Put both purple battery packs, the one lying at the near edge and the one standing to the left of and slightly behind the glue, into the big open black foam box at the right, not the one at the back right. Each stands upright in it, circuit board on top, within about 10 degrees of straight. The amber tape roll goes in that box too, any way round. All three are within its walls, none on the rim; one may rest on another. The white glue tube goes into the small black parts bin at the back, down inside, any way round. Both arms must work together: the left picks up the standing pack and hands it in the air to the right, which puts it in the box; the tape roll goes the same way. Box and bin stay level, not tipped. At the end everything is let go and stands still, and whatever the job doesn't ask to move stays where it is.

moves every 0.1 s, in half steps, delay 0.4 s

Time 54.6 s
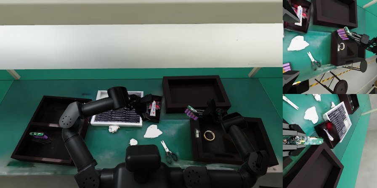C555 R620771388451565558580507560021e629712277 L515739372564577496494500400107e408692336

R650532390493538491490e494498455
R631516398497534492490e495498463
R629520390495534492490e493496463
R550512448496514498490e497498484
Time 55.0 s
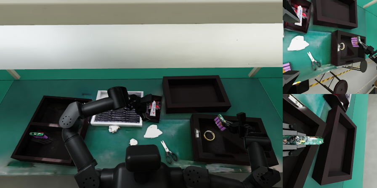C555 R664780367479569569597504525022e629712264 L515739372564577496494500400107e408692336

R502504494
R496504500
R496504500
R496504500
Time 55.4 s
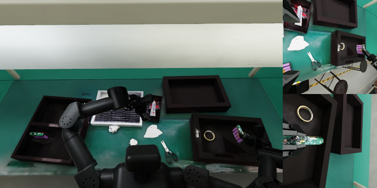C555 R683781353494571571600500508022e628712258 L515739372564577496494500400107e408692336

R496504500
R496502500
R496502500
hold
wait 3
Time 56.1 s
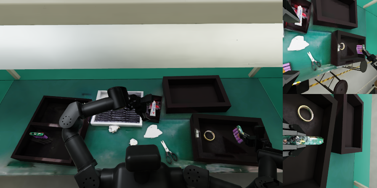C555 R682782353494571570600500509022e628712258 L515739372564577496494500400107e408692337

hold
L504502498e500502500
L513508493496500496500e502506502
L527518484493498489500e504512504
L540528477489496487500e505518508
L549536470485492485500e509524511
L559540467483488483500e511530513
L561546467478484480500e513534513
L561550467474478480500e515538513
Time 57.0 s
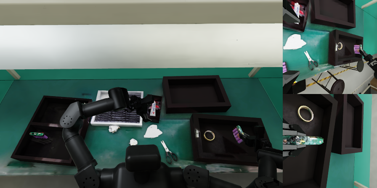C555 R682782353494571570600500509022e628712258 L520742370569572494496496400107e409694337

L554558474469468483500e515542513
L550566478465462489500e517546513
L539576485460456495500e517550511
L525590490458450501500e517552509
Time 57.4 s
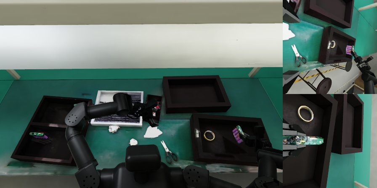C555 R682782353494571570600500509022e628712258 L532749365579561495507482402107e411700340

L507610491455446508500e515552507
L487628485452444518500e516552505
L466642475451444530500e518552503
L447650461451446538500e516552501
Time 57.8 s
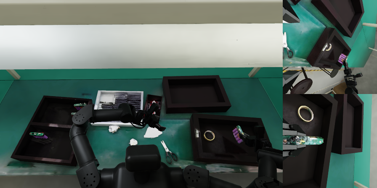C555 R682782353494571570600500509022e628712258 L540764363582556506536457417107e414710342

L431652442452452544500e516550499
L416646427452456548500e514546497
L409632412454462550500e514544497
L405612406458468551500e512540495
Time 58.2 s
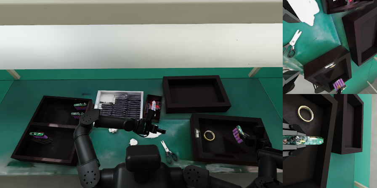C555 R682782353494571570600500509022e628712258 L533791360564575516573446458107e417720343

L408590402462474547500e512536495
L415568409468480544500e510530495
L428550422473486536500e508524497
L449532440480490526500e508518497
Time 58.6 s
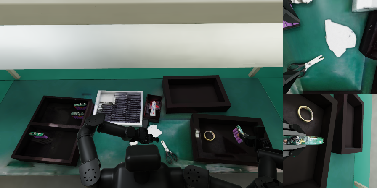C555 R682782353494571570600500509022e628712258 L514818344530595502595470497107e420728342

L471516465489494515500e504510498
L489506483496498506500e504504500
L498502496
hold
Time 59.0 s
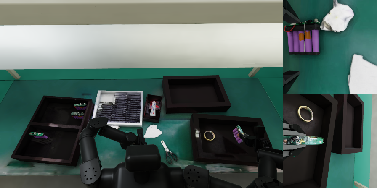C555 R682782353494571570600500509022e628712258 L499829328505599485599497512107e421733341

hold
hold
hold
hold
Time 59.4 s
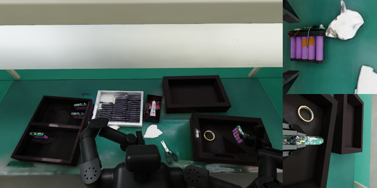C555 R682782353494571570600500509022e628712258 L498830326503599483599499513107e422734341

hold
R498510504e501498506
R495534510500498502490e504496524
R493564509e508496547
R496588502e507502559
R503600486e505512561
R510590479494502498490e502520552
R512562479494502496490e501516532
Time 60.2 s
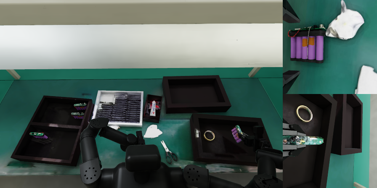C555 R681786355492569572600501509022e629712262 L498830326503599483599500513107e422734341

R507530485e499508512
R502508494
hold
hold
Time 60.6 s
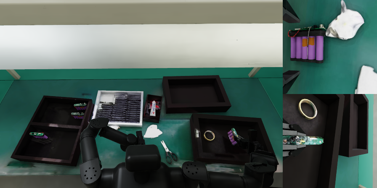C555 R682802353493570571600501509022e629714271 L498830326503599483599500513107e422734341

hold
hold
hold
hold
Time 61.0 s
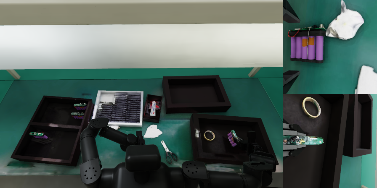C555 R682803353494571570600500508022e629715272 L498830326503599483599500513107e422734341

R502506502 L496508498
R502514502 L492516495500502500500
R500522500 L492522495e485534485
R498526496 L495524494e486542481
R498524496 L499524492
R498520496 L500520494
R498516496 L500516498
R498512496 L499512494e493522487
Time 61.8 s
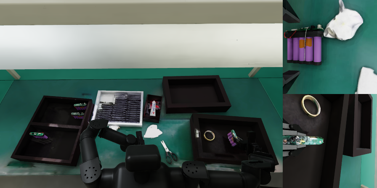C555 R683806353494570571600500508022e629716274 L497833326502599484599500512107e421737340

R498512496 L498510496e491524485
R500512498 L500512494
R498512498 L500512496
R498514498 L500512496
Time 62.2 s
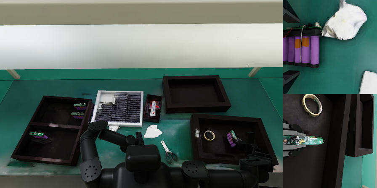C555 R682808353494571571600500508022e629718276 L497836326502599484599500512107e420741338

R500510498 L500510496
R498508496 L500506496
R498506496 L500504496e497512494
R498506496 L498502496e495510494
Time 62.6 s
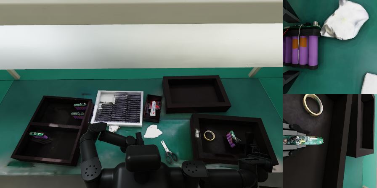C555 R682810353494570571600500508022e629718277 L497838326502599483599500513107e420743337

R498506496 L498502496
R498506498
R498506498
R498506498
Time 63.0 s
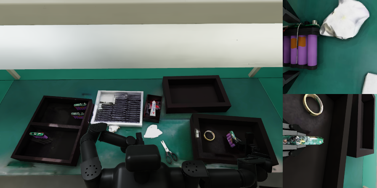C555 R682810353494570571600500508022e629719277 L497838326502599483599500513107e420744336

R498506498
R498504498
R498504498
R498504498500500500536 L500500498500500500475
R498504498500500500536 L500500498500500500475
R498506496498500502529 L500500500500500500480
R498506498498500502510 L500500500500500500489
R498504498 L500500500500500500489
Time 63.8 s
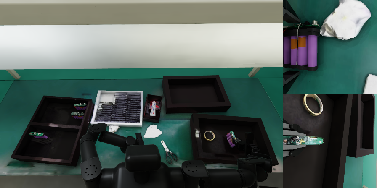C555 R683810353495570571600500508027e629719277 L497839326502599483599500512102e419745336

R498504498 L500500502500500500489
R498504498
R498502498
R498484498 L500480500
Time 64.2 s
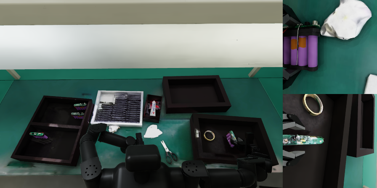C555 R683810353494570571600500508056e629718277 L497839326502599483599500512094e419745336

R498464498 L502460502
R498436504 L505440508
R491426507 L505430512
R485424511 L506430521502516498490
R477430510 L510434527502534498490
R467438509 L511440537502540500490e516460521
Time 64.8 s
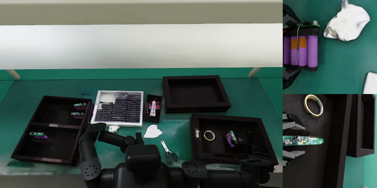C555 R682805352494572569600500508056e629715272 L497832325502598482599500512094e418742337

R463442511 L512444543502538500490e520462520
R459450511 L514452545502536498490
R459456511 L514458547502538498490
R461466507 L510466543502538500490
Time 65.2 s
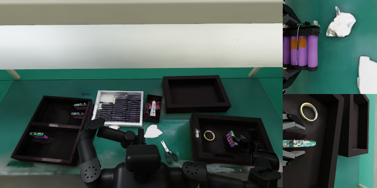C555 R678792353495571570600500508056e629708262 L497820329498598482600500492094e419734340

R465472505 L509472539502538500490
R480486500 L506484525502522500490
R494496500 L505494512
L502498502
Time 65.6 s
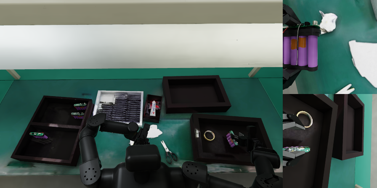C555 R670783355494571571600500508056e627704256 L499812336494598483594499465094e424728343

hold
hold
hold
hold
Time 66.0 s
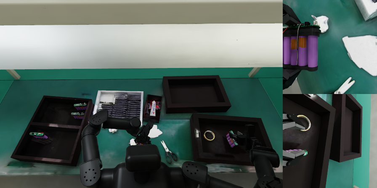C555 R668782355494571571600500508056e627704256 L500810340493599485590500456094e427726345

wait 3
R472504524502496504500e503506510
R395512584504490520500e509520537
R279512652505478539500e516536574
R326502614504480526500e511526557
R270482613501470532500e508528573
R170466609492458544500e503534607
R222462587497460532500e501526588
R226442532492456525500e493516588
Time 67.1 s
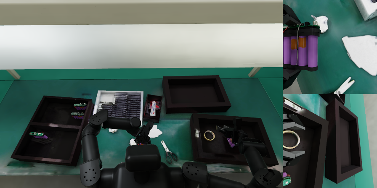C555 R638784375474567570597517519056e629708265 L500810340493599485590500456094e427725345

R179430479482444525500e483510609
R239436478492450519500e485508587
R308444446493456507500e480496571
R320454417488456503500e476494570
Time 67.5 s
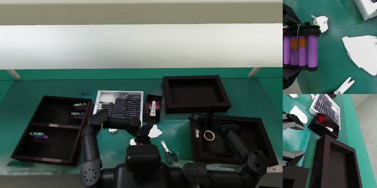C555 R589780388446563556584540535056e629712282 L500810340493599485590500456094e427725345

R336452420494456503500e477494564
R443478467500482500500e490496525
R488492495
R498496500
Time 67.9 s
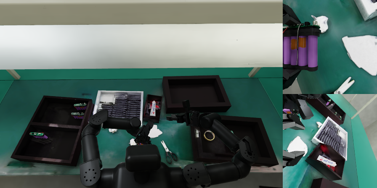C555 R536768377424560525561553559056e626713296 L500810340493599485590500456094e427725345

hold
hold
hold
hold
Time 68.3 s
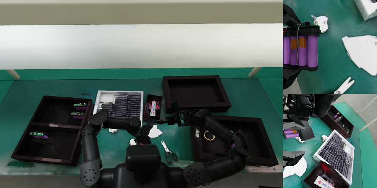C555 R529765373422560519556553563056e624712302 L500810340493599485590500456094e427725345

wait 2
L500500502e502500500
L500502506506504500490e502496500
L499504514512510499490e502492502
L496506520516516497490e502490502
L494506526520522498490e502486502
L494506530524526500490e504482504
L495504534528532500490e506480504
L495502540530536498490e504476504
L494498544532538499490e502474504
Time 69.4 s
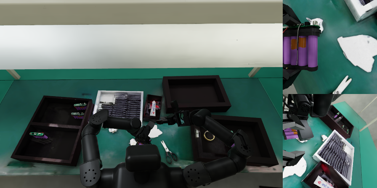C555 R529765373422560519556553563056e624712302 L500811344494600496585504447094e428723345

L494494548534540501490e504472502
L498490546536544503490e506470502
L500486548536546505490e508470503
L502482548536548505490e506468502
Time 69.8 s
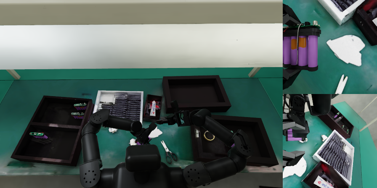C555 R529765373422560519556553563056e624712302 L499811352497598519570516430094e429719346

L502478550536548507490e506468500
L504474548535548509490e506468500
L508470547535548511490e506468500
L508466543535546513490e506468499
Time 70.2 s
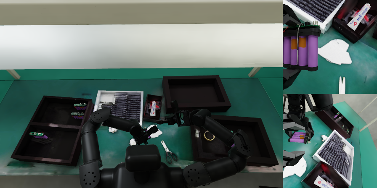C555 R529765373422560519556553563056e624712302 L500808363506590543544537418094e430713346

L511464539535544513490e506468499
L511462535533542513490e504468498
L513462531531540513490e504470496
L514462529531536513490e504472496
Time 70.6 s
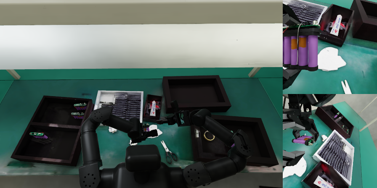C555 R529765373422560519556553563056e624712302 L502802372518577561512560421094e431707346

L514462525529532512490e504474496
L512464519525530510490e502476496
L513466515521526510490e500478496
L509472513519520510490e502482496
